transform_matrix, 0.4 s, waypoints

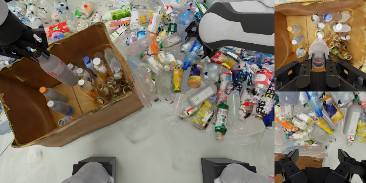R 526 -119 371, 0 12 -99, -80 -60 -7, 84. L 405 401 530, 0 -5 -100, 41 -91 5, 23. Camera 172 104 938, 29 2 -96, 1 -100 -1
right matrix: 0.603 -0.798 0.001 0.526 -0.792 -0.599 0.117 -0.119 -0.093 -0.071 -0.993 0.371; gripper: 0.084
left matrix: 0.913 0.408 0.004 0.405 0.408 -0.912 -0.051 0.401 -0.017 0.049 -0.999 0.530; gripper: 0.023

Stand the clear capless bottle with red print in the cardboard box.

right matrix: 0.921 -0.389 -0.004 0.515 -0.389 -0.921 -0.002 -0.214 -0.003 0.003 -1.000 0.262; gripper: 0.085
left matrix: 0.904 0.427 0.019 0.359 0.426 -0.904 0.013 0.437 0.023 -0.004 -1.000 0.370; gripper: 0.000
